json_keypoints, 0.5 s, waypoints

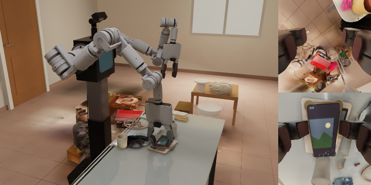R 578 -278 29, 5 10 -99, -99 16 -4, 64. L 438 444 249, -8 -2 -100, -67 -74 7, 102. Camera 939 -1681 895, -32 88 -34, 94 34 0
{"right": {"points": [571.6, -289.4, 147.9, 619.7, -284.5, 30.3, 536.7, -271.3, 27.0]}, "left": {"points": [447.4, 446.4, 368.4, 397.3, 398.7, 253.0, 479.1, 488.8, 244.6]}}

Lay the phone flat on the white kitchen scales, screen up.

{"right": {"points": [568.5, -287.7, 146.1, 616.0, -286.2, 28.4, 535.7, -267.2, 25.2]}, "left": {"points": [447.4, 446.3, 368.4, 397.4, 398.5, 253.0, 479.1, 488.7, 244.6]}}
